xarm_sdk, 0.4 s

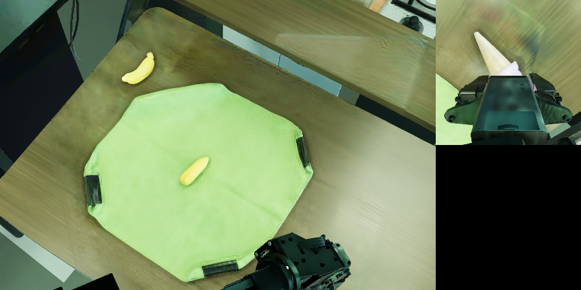R 276 -156 28, -1 1 -100, -73 -69 0, 51. Camera 105 -140 756, 36 23 -91, 55 -84 0
arm.set_servo_cartesian([276.2, -155.8, 27.8, -179.9, 0.5, -46.6])
arm.set_gripper_position(772)

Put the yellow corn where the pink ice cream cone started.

arm.set_servo_cartesian([279.1, -133.5, 66.3, -180.0, 1.2, -43.9])
arm.set_gripper_position(761)
